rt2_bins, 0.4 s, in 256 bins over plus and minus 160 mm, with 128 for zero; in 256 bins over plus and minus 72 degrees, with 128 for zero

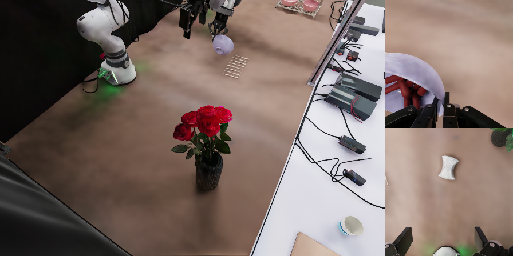R 514 -575 482, -12 3 -99, -2 -100 -3, 87. L 363 -81 118, 2 -63 -77, -97 -21 15, 9. Camera 847 -1140 869, -29 48 -83, 86 51 0

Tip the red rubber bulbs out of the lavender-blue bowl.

0 128 128 128 128 128 128 1 129 155 131 109 128 127 255
